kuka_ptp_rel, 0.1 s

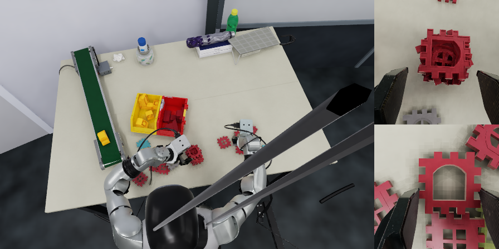R joints -47 -53 12 32 63 67 -10, 359 -295 21, 54 -8 -84, -14 -99 1, 52. L joints -70 30 -42 -11 -70 74 4, 291 -56 94, 28 -64 -72, -91 -41 2, 62. Camera -29 -40 1004, 44 -3 -90, -9 -100 -1

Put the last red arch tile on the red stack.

R: PTP_REL {A1 1.99, A2 -2.64, A3 -1.21, A4 -7.78, A5 3.40, A6 3.46, A7 1.06}
R: GRIP(28.7)
L: PTP_REL {A1 4.20, A2 4.19, A3 3.75, A4 -4.13, A5 -4.68, A6 1.83, A7 3.68}
L: GRIP(62.6)
